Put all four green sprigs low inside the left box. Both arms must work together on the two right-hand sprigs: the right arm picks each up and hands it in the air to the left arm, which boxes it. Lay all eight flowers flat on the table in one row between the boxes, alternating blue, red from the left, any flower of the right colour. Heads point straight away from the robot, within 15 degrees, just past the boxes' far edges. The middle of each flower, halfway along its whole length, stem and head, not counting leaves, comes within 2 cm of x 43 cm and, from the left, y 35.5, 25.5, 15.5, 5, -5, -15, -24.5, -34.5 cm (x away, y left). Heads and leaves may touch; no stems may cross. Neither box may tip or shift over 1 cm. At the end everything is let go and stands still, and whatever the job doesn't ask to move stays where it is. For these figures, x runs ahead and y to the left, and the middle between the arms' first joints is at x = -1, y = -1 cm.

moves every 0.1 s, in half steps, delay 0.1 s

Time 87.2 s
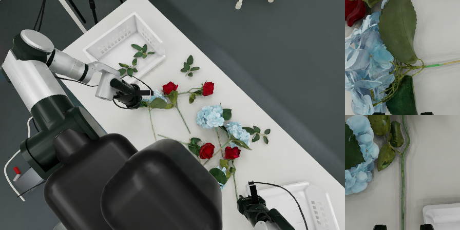C579 R583733200496595531599500512027e564632137 L459736314534594496503495400027e399626318

L515500476500506496500
L515500474
L515500474498504498500
L517500472498506496500
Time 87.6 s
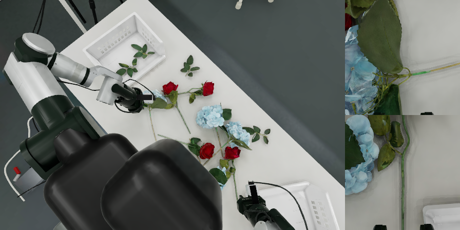C579 R583733200496595531599500512027e564632137 L462736309535593495499495400027e399629317

L515500476500506496500
L513500475500504498500
L513500475500504498500
L515500474500506498500
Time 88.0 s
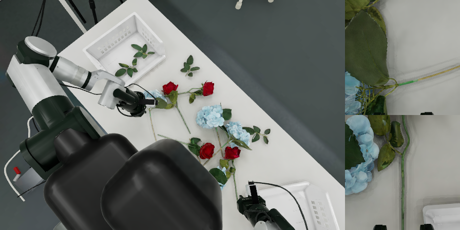C579 R583733200496595531599500512027e564632137 L465736305537593494495496400027e398632316

L515500474500506498500
L517500474500506496500
L517500474498506496500
L515500474
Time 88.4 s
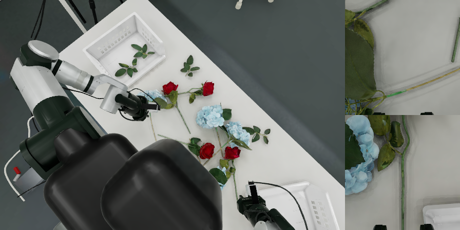C579 R583733200496595531599500512027e564632137 L469736300539592493491496401027e398635315

L515500476500504498500e493524487
L515498476500506496500e494522485
L513500475500504496500
L515500476500506498500
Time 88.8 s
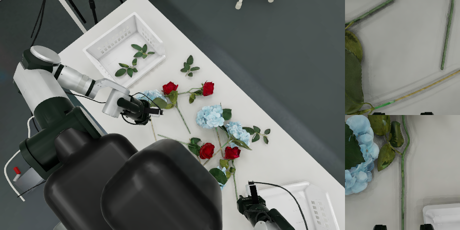C579 R583733200496595531599500512027e564632137 L472736295541591491487496401027e398639313

L515500474500506498500
L517500474500506496500
L515500472498504496500
L513500473498504498500
